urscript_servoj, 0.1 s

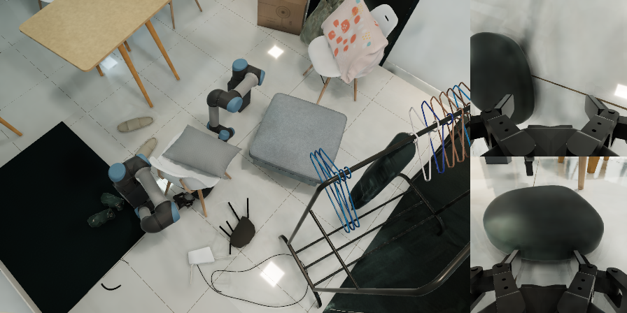R joints -195 0 129 -193 -27 -118, 305 -313 21, 4 91 -40, 100 -4 0, 60. L joints -257 -20 106 150 -92 -266, 265 -2 68, 8 -55 -83, -12 82 -56, 85. Camera 1166 -756 2529, -30 33 -90, 75 67 0
servoj([-3.3960, -0.0060, 2.2530, -3.3672, -0.4673, -2.0657]) # right
rq_move(75) # right
servoj([-4.4909, -0.3407, 1.8465, 2.6154, -1.6127, -4.6495]) # left
rq_move(0) # left

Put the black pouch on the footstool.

servoj([-3.3906, -0.0015, 2.2526, -3.3801, -0.4650, -2.0542]) # right
